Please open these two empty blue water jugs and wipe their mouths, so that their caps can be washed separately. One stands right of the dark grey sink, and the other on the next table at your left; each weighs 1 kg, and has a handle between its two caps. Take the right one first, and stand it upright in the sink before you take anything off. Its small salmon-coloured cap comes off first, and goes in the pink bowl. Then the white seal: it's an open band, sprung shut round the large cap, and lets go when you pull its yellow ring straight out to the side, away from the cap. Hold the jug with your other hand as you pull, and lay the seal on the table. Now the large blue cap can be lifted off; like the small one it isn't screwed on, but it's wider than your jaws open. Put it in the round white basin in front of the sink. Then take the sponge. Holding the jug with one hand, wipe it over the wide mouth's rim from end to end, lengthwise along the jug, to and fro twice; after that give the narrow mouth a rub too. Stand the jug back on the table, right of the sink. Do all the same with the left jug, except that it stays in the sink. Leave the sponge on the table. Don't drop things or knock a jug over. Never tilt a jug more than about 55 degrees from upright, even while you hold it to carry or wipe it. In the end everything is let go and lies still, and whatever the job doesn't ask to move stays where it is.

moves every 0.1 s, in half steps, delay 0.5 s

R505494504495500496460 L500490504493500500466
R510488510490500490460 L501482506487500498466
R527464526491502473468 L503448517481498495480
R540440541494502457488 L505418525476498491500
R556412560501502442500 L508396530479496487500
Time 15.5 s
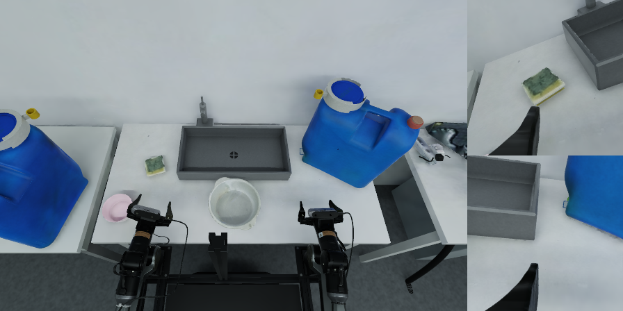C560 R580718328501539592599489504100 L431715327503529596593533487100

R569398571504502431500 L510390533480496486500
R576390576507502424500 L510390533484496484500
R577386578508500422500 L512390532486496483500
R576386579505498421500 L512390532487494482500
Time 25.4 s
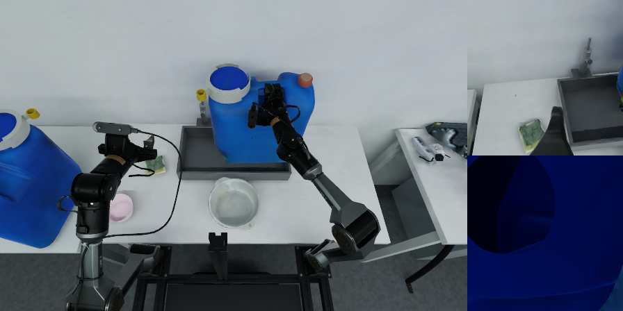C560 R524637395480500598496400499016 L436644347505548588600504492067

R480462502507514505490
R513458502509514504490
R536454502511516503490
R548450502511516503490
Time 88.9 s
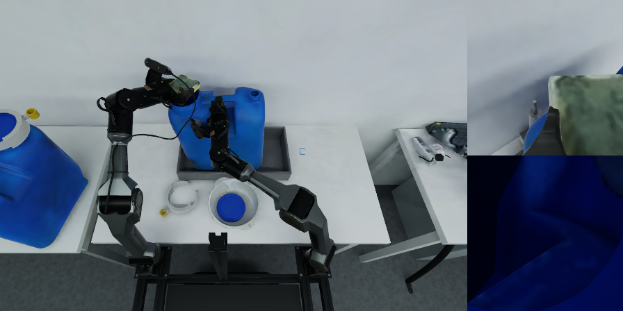C560 R489655395495501600482402500018 L459645399552543574583494445072

R504500502 L484510488505496497490
R504500502 L501510490503500498490
R504500502 L515508489503504498490
R504500502 L538504490503508498490
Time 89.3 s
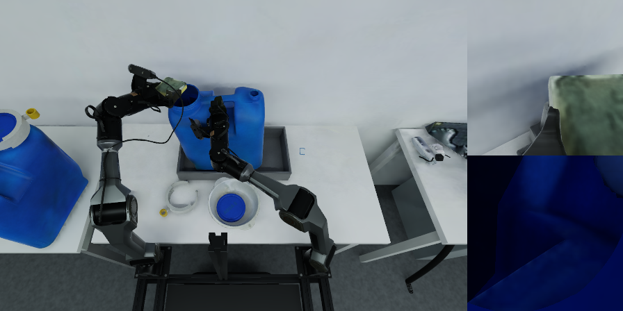C560 R488655395495501600481402500018 L449646397549539578587490451072

R504500502 L558500489503514498490
L584500489503520501490
L600504489500524504490
R495498499 L603506491498526508490
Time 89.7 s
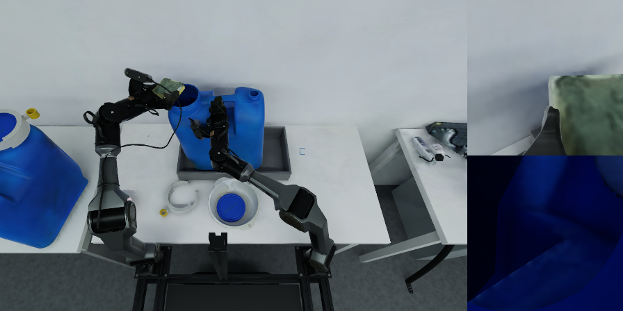C560 R488655395495501600481402500018 L448646396549534581587490452072

R494498497 L594510499497524511490
R495498499 L570514506494516513490
R495498499 L556516509492512514490
R496498498 L537518511490508510490
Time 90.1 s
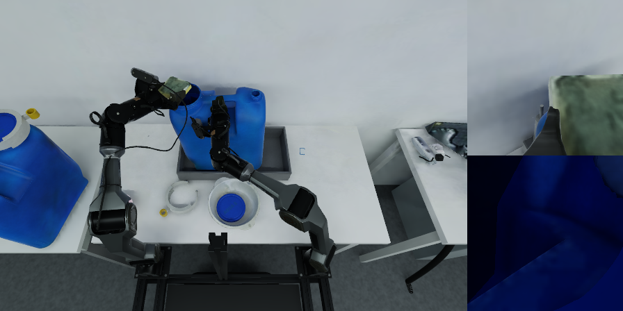C560 R490656396497501600483402500018 L456644395553530579584491446072

L521518513490504510490
L507516517489502509490
L500514516488500507490
L483516519488496507490
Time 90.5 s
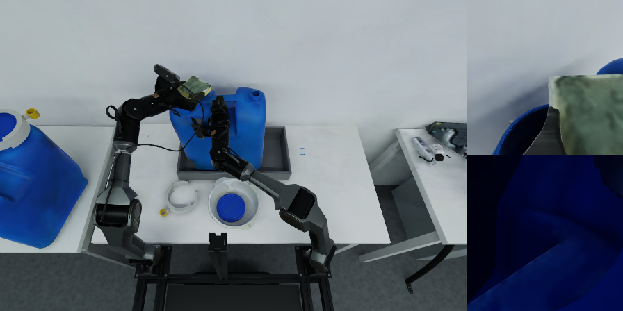C560 R490656396497501600483402500018 L471643394562532572576496436072

L470514520489492509490
L448514518491486508490
L428514519491480505490
L408514516494476501490
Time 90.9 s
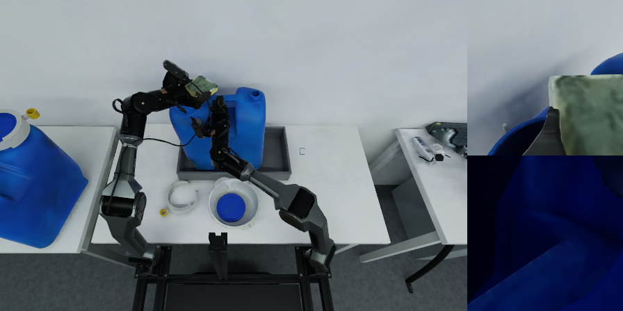C560 R490656396497501600483402500018 L475644396563538568574498433072

L394518513494472501490
L392520505496472498490
L397520502497474495490
L411520498500478493490
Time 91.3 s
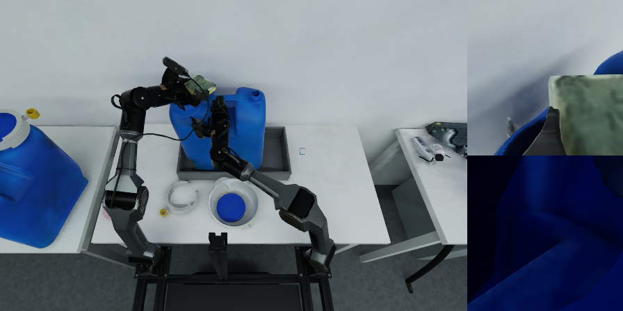C560 R490656396497501600483402500018 L473644398560542567575497434072

L428518495502482492490
L448514491505486493490
L463512489506490494490
L474510492505492497490
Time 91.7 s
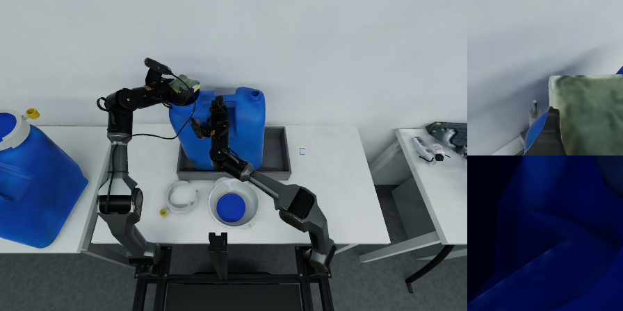C560 R489655396496501600482402500018 L458645399552543574583494445072

R504502502 L481510495
R504502502 L485512497
R504502502 L486512499
R504500502 L487510501
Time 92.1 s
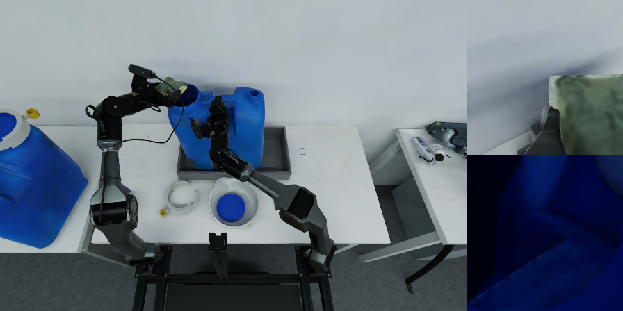C560 R488655395495501600481402500018 L449646397549539578587490451072

R504500502 L487510501
R504500502 L488510500
R504500502 L491508501
R504500502 L494508501
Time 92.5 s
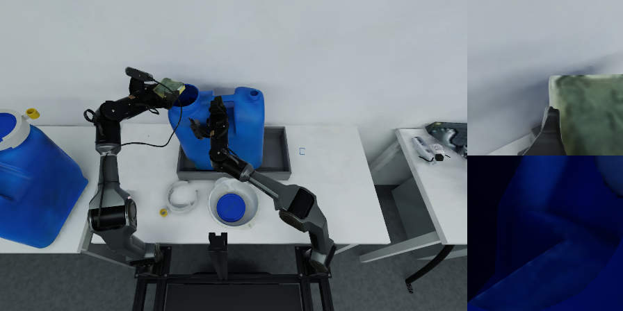C560 R488655395495501600481402500018 L448647397548536580587490452072

L497508502
L497506502
L498504501
hold
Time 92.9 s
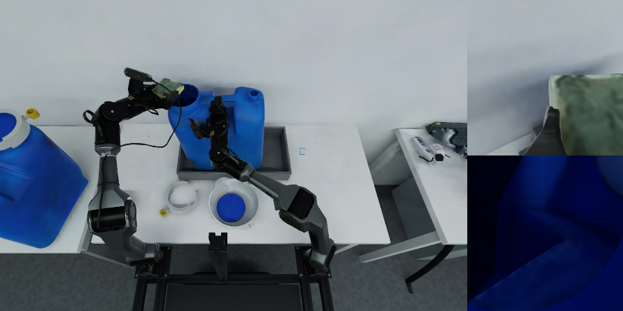C560 R488655395495501600481402500018 L447647396547536580588490453072

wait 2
L499490498
L498478497
L503452489499500503490
L511432482
R495500496 L540424470500492507490
R489498493 L569422460502486511490
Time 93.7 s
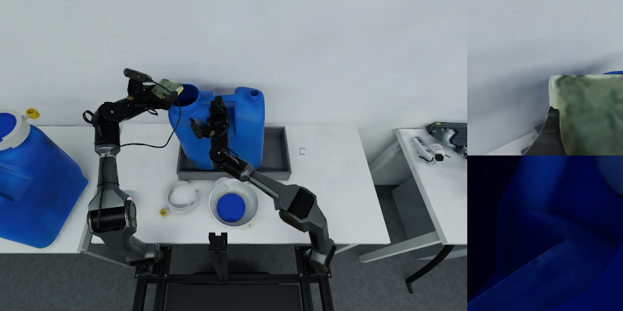C560 R488655396495501600481402500018 L447647396547537581588490453072

R489498493 L598432455503484510490
R489498493 L612434449508484507490
R493498495 L621436449514494501490
R493498495 L623434452520502495490
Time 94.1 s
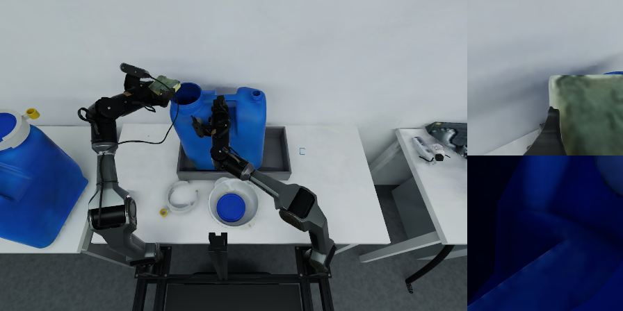C560 R490656397497501600484401501018 L445642395544539581589494455072

R493498495 L627440456522514490490
R495498496 L634448460520524486490
R496498498 L637456462517530486490
L642464466514532485490
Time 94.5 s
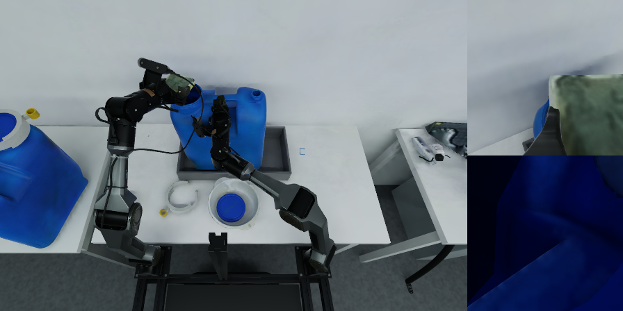C560 R490656397497501600484401501018 L461636390533544583592502462072

L644472474514530485490
L645478479512528484490
L632486493510522485490
L619492505508516486490
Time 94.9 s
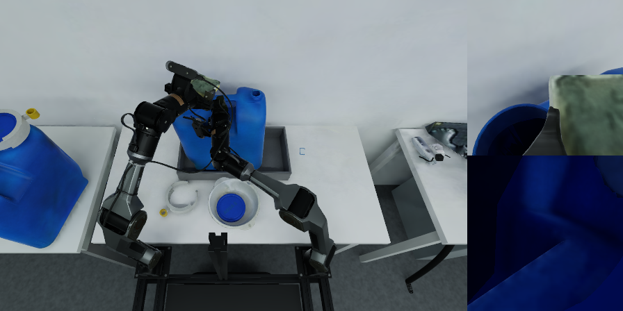C560 R490656396497501600483401501018 L481631384540538583589505455072

L599502524505508485490
L587510535504502486490
L569510532503500489490
L556508525501500490490
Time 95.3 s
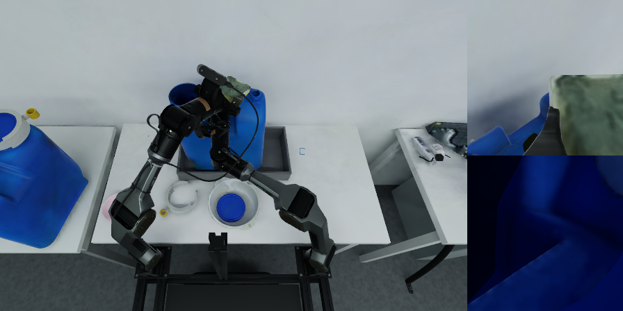C560 R490656396497501600483402501018 L503631381554533577581504442072

L540504514499500494490
L528504505497502495490
L521506497495502496490
L519506493494502497490
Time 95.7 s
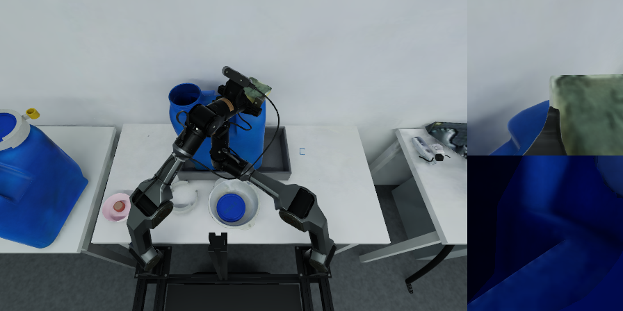C560 R490656396497501600483402500018 L518637387557532576579503439072

L509502499495502496490
L501502506495504496490
L492502514496504498490
L484502521
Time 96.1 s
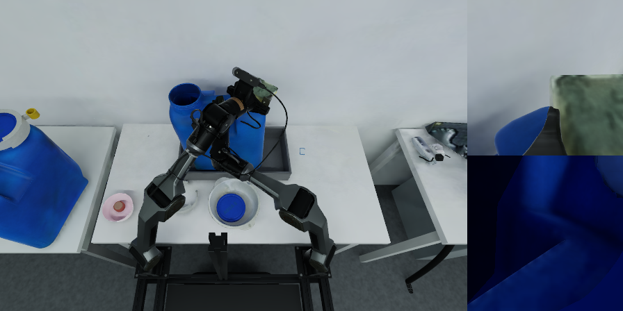C560 R490656396497501600483402500018 L523642392556533576580503440072

L479504524
L477506525
L493508508
L509508492
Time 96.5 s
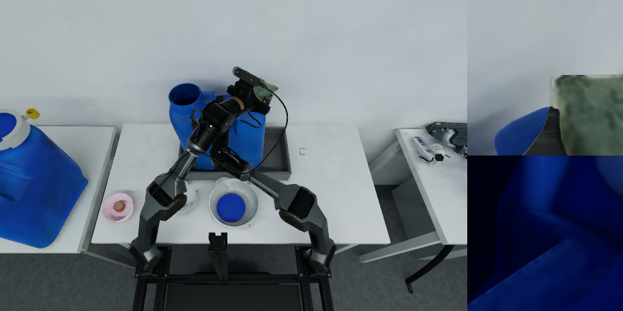C560 R490656396497501600483402500018 L523642392556533576580502440072

L525508479
L535506468
L539506464
L543504459495504496490
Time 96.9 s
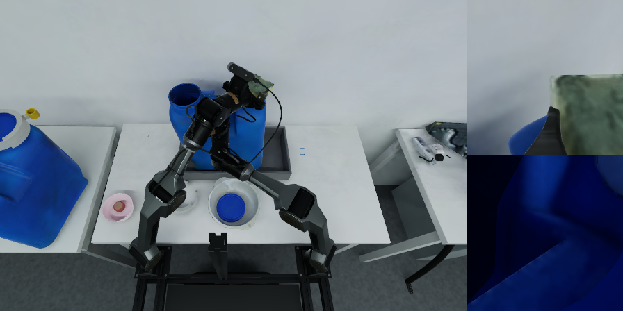C560 R489656396497501600483402500018 L520641396557533575579502439072

L531504470494506494490
L519506485494506494490
L504506500495506496490
L495504507495506496490
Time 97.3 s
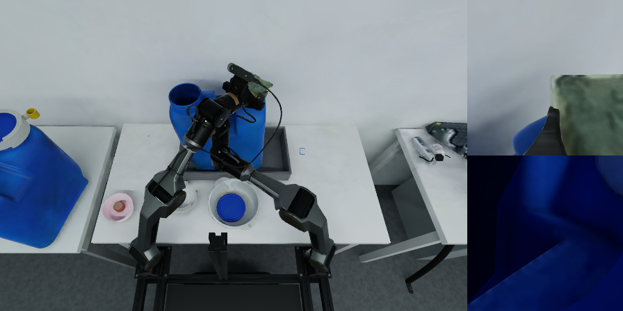C560 R490656396497501600483401501018 L520642396555533577581504441072

L491504512495506496490
L486504515495504496490
L497504506
L509506495
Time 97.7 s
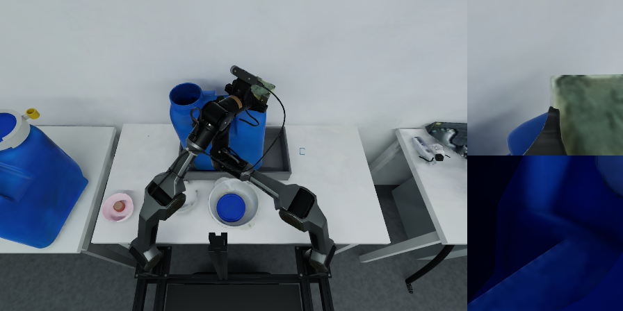C560 R490656396498501600483401501018 L522642394555533577581504441072

R504502500 L519506485
L530508476
L532508472
L538508466
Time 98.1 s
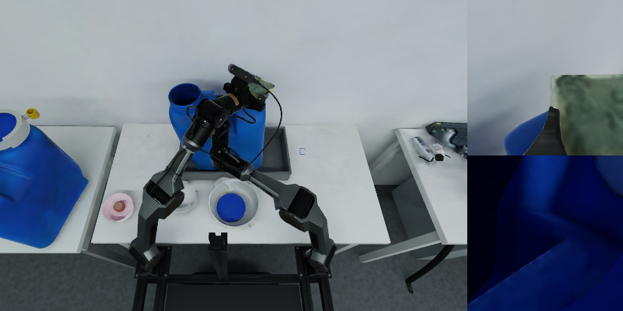C560 R489656396496501600482402500018 L521642395558533575579501439072

L536508470495504499490
L532506472494506497490
L527506475494506497490
L525506476493506495490
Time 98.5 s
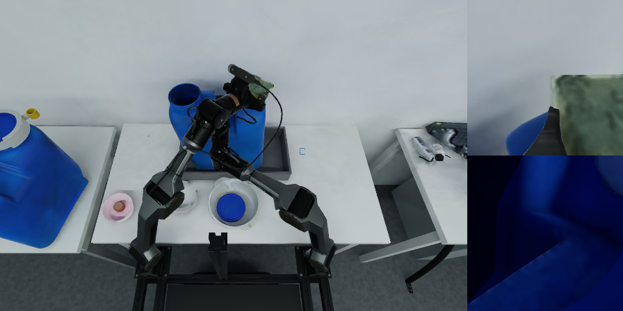C560 R489656396496501600482402500018 L521642395556532576580503440072

L524506477493506495490
L524506477493506495490
L521506481494504497490
L516506484495504499490
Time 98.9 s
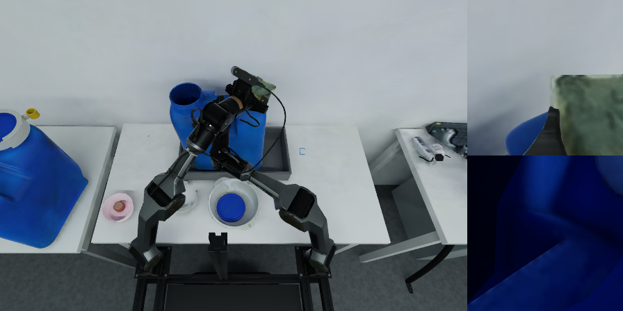C560 R490656396498501600483401501018 L522642394555532577581504441072

L512506489
L508506493
L502504496
hold
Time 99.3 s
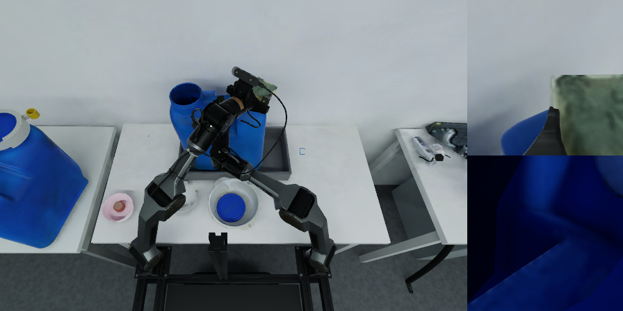C560 R490656396498501600483401501018 L523642393555532577580503441072

L499504503
L498502504
L498500504
L499500505
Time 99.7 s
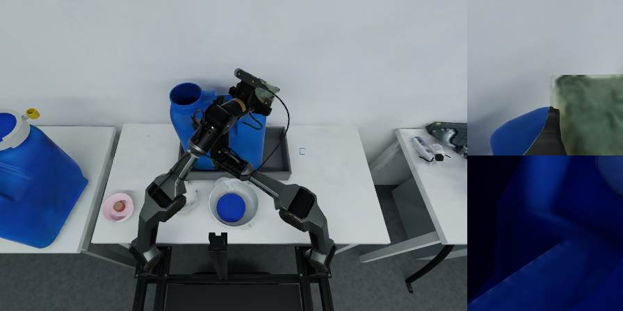C560 R490656396498501600483401501018 L525642391557533575580502439072

L498500504
L500502504
L500502504
L499500503
L499500503
